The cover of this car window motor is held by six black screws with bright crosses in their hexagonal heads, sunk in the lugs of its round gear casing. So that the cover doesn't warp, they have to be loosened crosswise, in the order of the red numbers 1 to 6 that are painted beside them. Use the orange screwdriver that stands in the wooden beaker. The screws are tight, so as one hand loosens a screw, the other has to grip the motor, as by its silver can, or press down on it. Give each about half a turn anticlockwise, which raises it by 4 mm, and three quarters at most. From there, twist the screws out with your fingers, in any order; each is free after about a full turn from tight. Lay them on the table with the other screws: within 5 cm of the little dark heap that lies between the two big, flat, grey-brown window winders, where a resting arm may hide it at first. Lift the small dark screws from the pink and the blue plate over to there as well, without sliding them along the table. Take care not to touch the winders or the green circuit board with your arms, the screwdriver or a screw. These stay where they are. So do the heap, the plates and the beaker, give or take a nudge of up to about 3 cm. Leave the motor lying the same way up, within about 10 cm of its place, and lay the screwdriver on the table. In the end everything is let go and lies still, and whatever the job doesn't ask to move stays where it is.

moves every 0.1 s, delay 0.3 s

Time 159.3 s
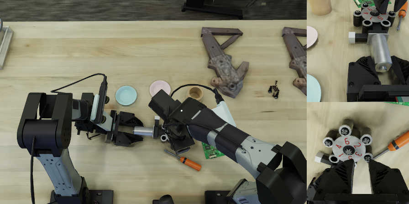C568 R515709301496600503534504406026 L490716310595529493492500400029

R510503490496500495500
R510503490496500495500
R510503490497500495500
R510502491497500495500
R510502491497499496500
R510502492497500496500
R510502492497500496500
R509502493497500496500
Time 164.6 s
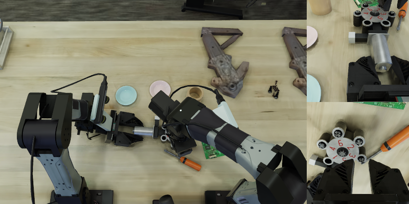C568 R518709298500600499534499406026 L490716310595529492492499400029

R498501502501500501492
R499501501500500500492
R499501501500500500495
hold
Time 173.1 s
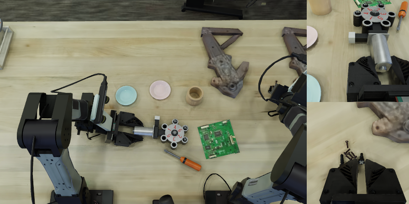C568 R619713349533573560588500452012 L490716310595529493492499400029

R503495503
R502495502
R502496502
R502496502
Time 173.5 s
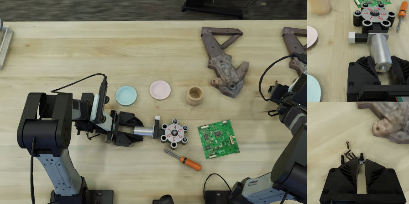C568 R619713349533573561588501452012 L490716310595529493492499400029

R502496502
R501496502
R501496502
R501497502
R501497502
R500498501
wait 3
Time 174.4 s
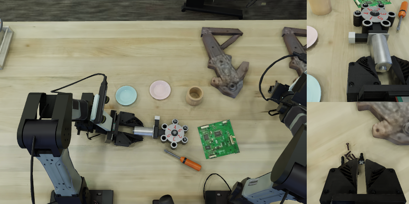C568 R619712350533572561588501452012 L490716310595529493492499400029

R501501500500500499506
R500503500
R500504500500500500509
R500505498
R500506497499500500514
R499507497499500500507
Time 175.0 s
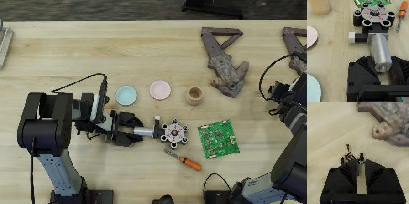C568 R619711350533571562588501452012 L490716310595529493492499400029

R498507497
R498508496
R498509495
R498509495
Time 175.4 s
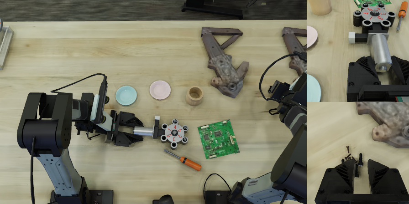C568 R620711351534570563588501452021 L490716310595529493492499400029

R498509495
R498506497
R499503498
R500488499
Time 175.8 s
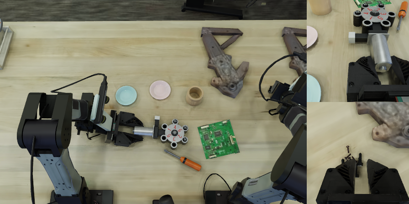C568 R619711351534570562588501452019 L490716310595529493492499400029

R501475499
R492459497498501503500
R486440498497503505500
R465443492493508511500
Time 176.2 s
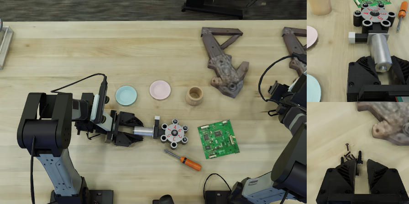C568 R619713350533572561588500452019 L490716310595529493492499400029

R442460482487512518500
R421488467479517526500
R414505455472522530500
R414507449469526529508
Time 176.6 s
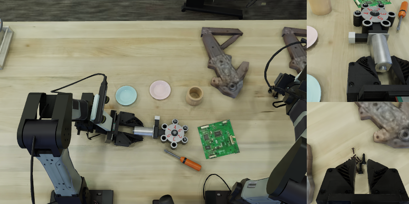C568 R615697352532574559586504449019 L490716310595529493492499400029

R416507448467529527508
R416508446467531524505
R417507444467532521500
R416503444472533517500
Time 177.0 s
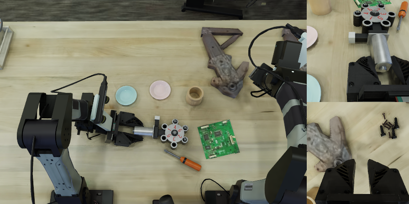C568 R587694347516590540577514437024 L490716310595529493492499400029

R415499447477533514500
R415496449483533509500
R417495453488534506500
R425502458491533503500
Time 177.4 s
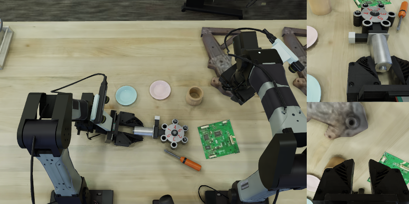C568 R560697337504599513557508419027 L490716310595529493492499400029

R433510463493532502500
R453521471493528500500
R467530477494523499500
R485527483495517498500
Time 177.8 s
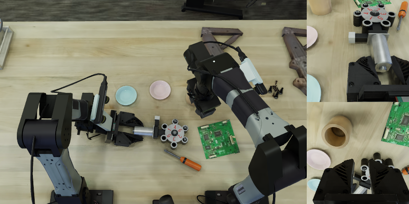C568 R531698326499600505537505407027 L490716310595529493492499400029

R495520489496512499500
R501510493497508499500
R503506492497504499500
R504506489496502498500
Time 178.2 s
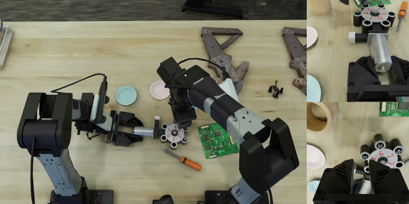C568 R519707321499600503519503402027 L490716310595529493492499400029

R506507487495501497500
R506506487494501497500
R506505487494501497500
R506504486494501497500
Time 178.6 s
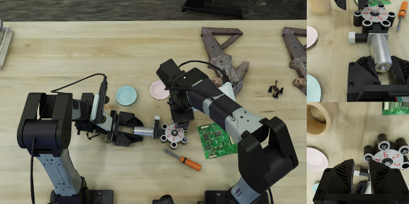C568 R518709322497600505515505401027 L490716310595529493492499400029

R506503486494501497500
R506503486494501497500
R506503486494500497500
R506503486494500497500
R506503486495500497500
R506503487495500497500
R506503488495500497500
R506502490496500498500
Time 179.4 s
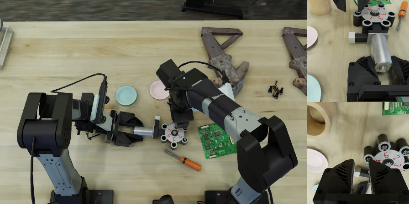C568 R518710322497600504514505401027 L490716310595529493492500400029

R504502493497500498500
R501499498
hold
hold
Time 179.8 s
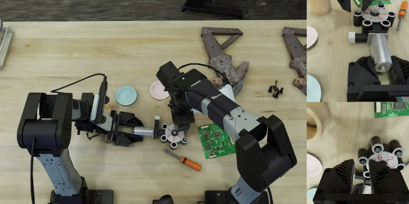C568 R520710319500600500514500401027 L490716310595529493492500400029

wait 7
R500497500
R500496500
R500496500500500500491
R498496505502500501491
R496496508503500502495
R495496507503500503500
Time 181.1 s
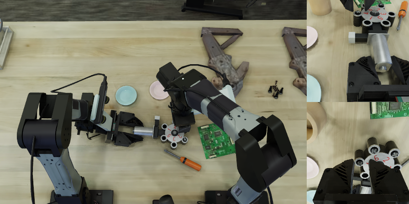C568 R521711317501600498514497401025 L490716310595529493492500400029

R495496507503500503500
R495497507503500503500
R495497507503500503500
R495497507503500503500
R495498506503500503500
R495499505502500503500
R495501504
R498502502
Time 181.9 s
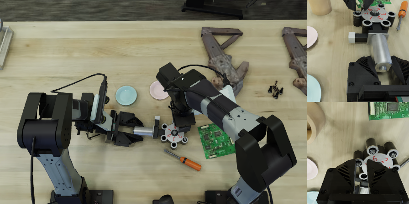C568 R521711317502600498514497401019 L490716310595529493492500400029

R500502501
R502502500
R504502499
R504502499
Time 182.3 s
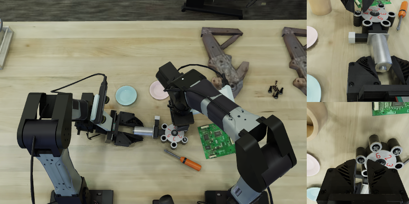C568 R519710318498600499514499401019 L490716310595529493492500400029

R504502499
R504502499
R504502499
R504502499
R504502499
R504502499
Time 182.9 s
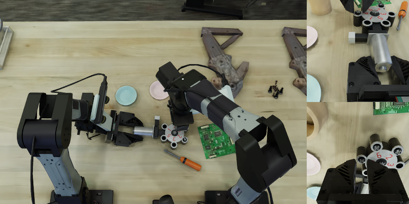C568 R518711319498600499514500401019 L490716310595529493492499400029

R504502499
R504502499
R504502499
R504502499500500498481
R503502500500500498481
R502502500500500498489
R502502500500500498489
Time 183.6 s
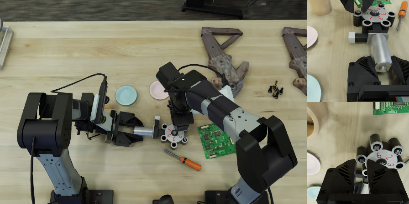C568 R519711319498600500514500401015 L490716310595529493492499400029

R502501501500493498489
R502501501500487498490
R502501501500469498490
R502501502500453498490
R502501502500437498490
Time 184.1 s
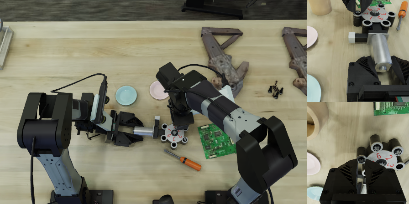C568 R519711319498600500516500401012 L490716310595529493492499400029

R501500502500427498490
R501500502499421498490
R500500502499418498490
R500500503499417498490
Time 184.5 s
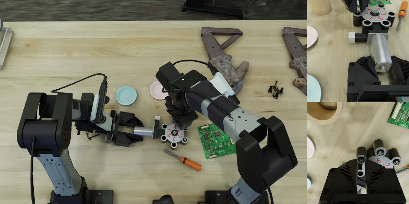C568 R519710319498600501555502417012 L490716310595529493492499400029

R500500502500416498490
R500500502500416498490
R500500502500416498490
R500500502499415498490
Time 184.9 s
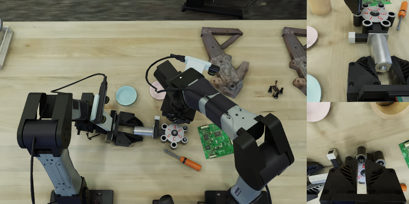C568 R518710319498600500598502478012 L490716310595529493492499400029

R499500502499415498490
R499500501499415499490
R499500501499415499490
R500500501499416499490
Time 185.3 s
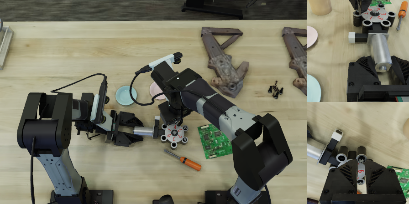C568 R518710319499600500584501555012 L490716310595529493492499400029

R499500500499416499490
R499500500499415499490
R499500499499415500490
R499500499499420501490
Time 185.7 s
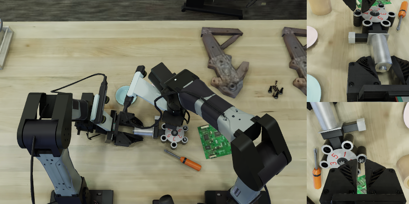C568 R518710318500600500519500598012 L490716310595529493492499400029

R499500498498424501490
R499500498498438501490
R499499498498450501490
R499488498498468501490
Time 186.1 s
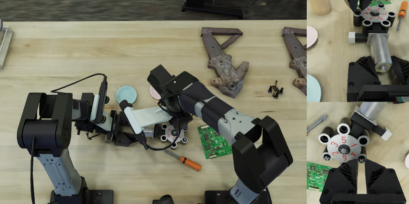C568 R518709318501600501444500583012 L490716310595529493492499400029

R499477499499480501490
R498458498499490502490
R498441498499495502490
R504442499500503502490
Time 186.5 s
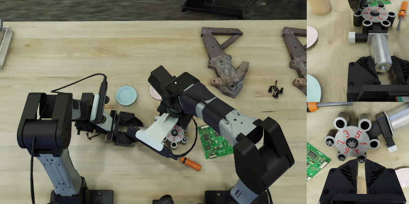C568 R518709318502600501413501549012 L490716310595529493492499400029

R509451499501509503490
R529470504504528503490
R542481512509544503490
R555487523516559506490
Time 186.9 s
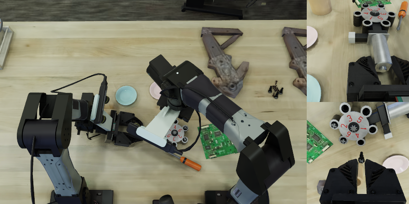C568 R519696320505600503411503545012 L490716310595529492492499400029

R560490529521568508490
R560490537527572512490
R558489544531574514490
R558489548534573518490
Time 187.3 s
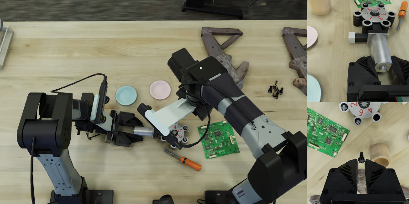C568 R537693323511599508438501578012 L490716310595529492492499400029

R558488551536573521490
R559486554539571525490
R558484556542570527490
R558483559545567530490
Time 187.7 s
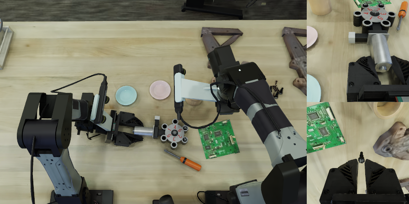C568 R561694330518596520508478597012 L490716310595529492492499400029

R559482561547565531490
R554489562549561534490
R550497563551558535490
R536511559547548533490
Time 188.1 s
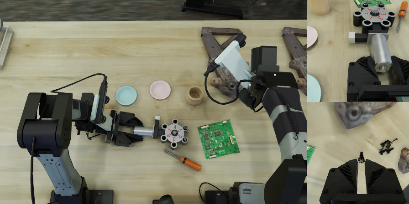C568 R586696338524591533574461555012 L490716310595529492492499400029

R526519556544540530490
R513513552537526522490
R505504549533516515490
R502491547528508509490
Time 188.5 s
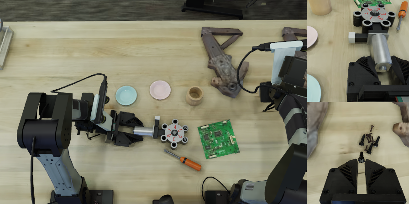C568 R604705344528584546596475487012 L490716310595529492492499400029

R499493538522502506490
R496493531516499505490
R494493525512497504490
R493493521510496504490
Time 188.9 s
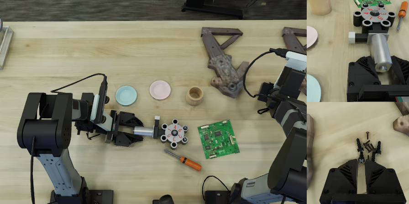C568 R608713350529578556593491463012 L490716310595529492492499400029

R492493519509496504490
R492493518508496504490
R492492518508496505490
R493493516507496504490
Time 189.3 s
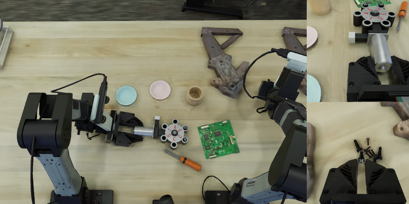C568 R608713353530575559592493461012 L490716310595529492492499400029

R494492513506496503490
R497493510504498502490
R499493507503499500490
R502493506
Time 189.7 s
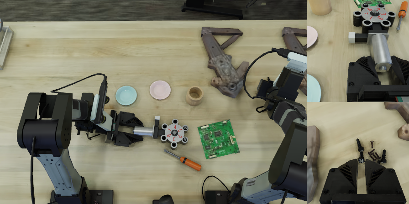C568 R607713355527573563593498463012 L490716310595529492492499400029

R503493505
R504493504
R504493504
R504493504
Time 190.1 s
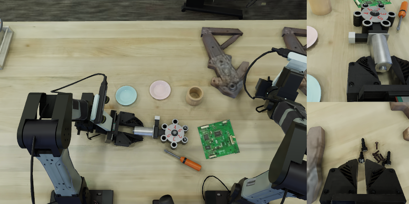C568 R605713356524573564594500465012 L490716310595529492492499400029

R503494503
R502496502
R501498500
hold
hold
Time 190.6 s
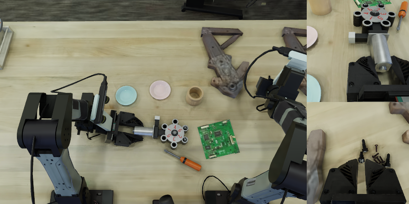C568 R606712357524572565594500465012 L490716310595529492492499400029

R501501500500500500506
R501502500
R501503500500500500509
R500504499
R500505499499500500514
R500506498499500500507
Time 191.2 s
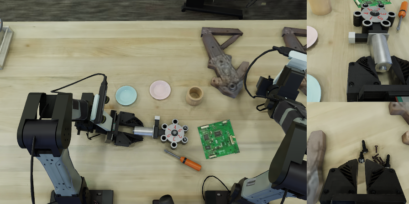C568 R606712357524571566594500465012 L490716310595529493492499400029

R499506497
R499507497
R499507496
R499508496
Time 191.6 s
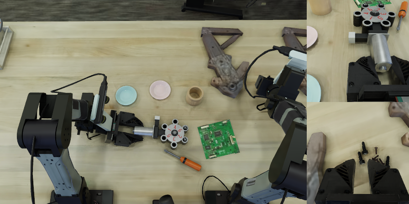C568 R606711358525571566594500465021 L490716310595529492492499400029

R499507496
R499505496
R499503497
R499491497
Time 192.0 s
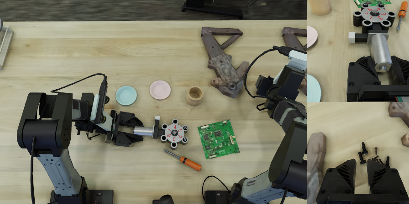C568 R606711358525571566594500465020 L490716310595529492492499400029

R499479497
R492470493497502503500
R486459492497504505500
R469462481492509511500
R451476468486514518500
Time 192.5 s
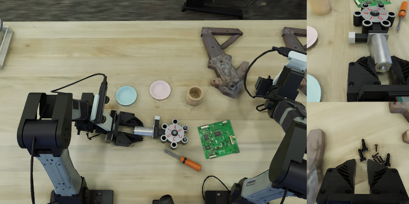C568 R606712356524573564593500464020 L490716310595529492492499400029

R434492452478520524500
R428501439472525527500
R427502432468530526507
R428500428467533524507
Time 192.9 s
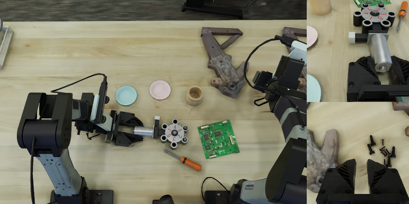C568 R596702354521578558591507458020 L490716310595529493492499400029

R429499426467535521505
R430503424466537518500
R429505422470537515500
R428502424475538511500
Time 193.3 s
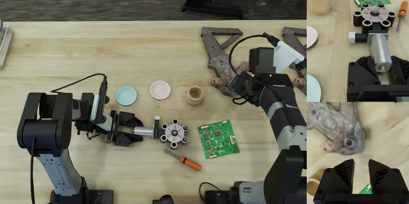C568 R572701341509594534577515438026 L490716310595529492492499400029

R430498427482537507500
R434496430487538505500
R449497438491535502500
R462498448493532501500
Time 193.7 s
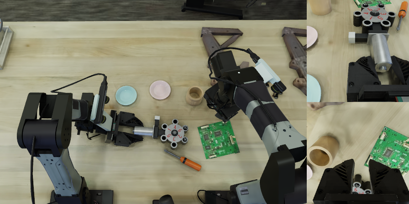C568 R547703324501600509555507417026 L490716310595529492492499400029

R481505463494525499500
R493511473495519499500
R501510482496513499500
R503506487497508499500
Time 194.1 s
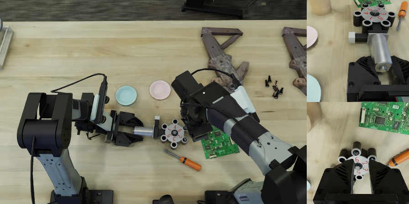C568 R527704309498600504533504406026 L490716310595529493492499400029

R503502490497504499500
R504502489497502499500
R505503487496501498500
R506504486495501498500
